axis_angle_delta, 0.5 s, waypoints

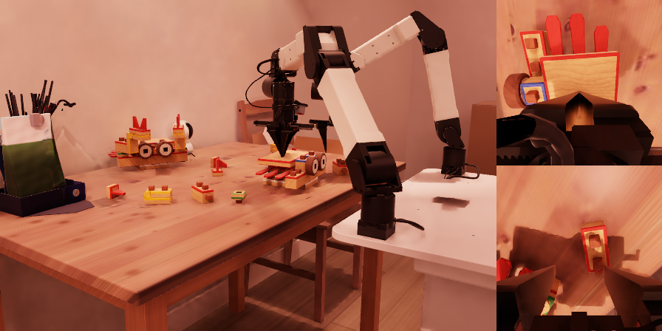R 315 -187 76, 4 8 -100, -84 -54 -7, 54. L 372 27 92, 0 0 -100, 100 5 0, 0. Camera -296 1139 334, 56 -80 -21, -82 -58 0

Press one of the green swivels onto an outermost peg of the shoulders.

right position: -0.5 -1.7 -0.7; rotation: -0.77 -0.27 0.57 13.1; gripper: 5.4
left position: -0.3 0.3 -1.0; rotation: 0.78 0.63 -0.01 1.3; gripper: 0.0
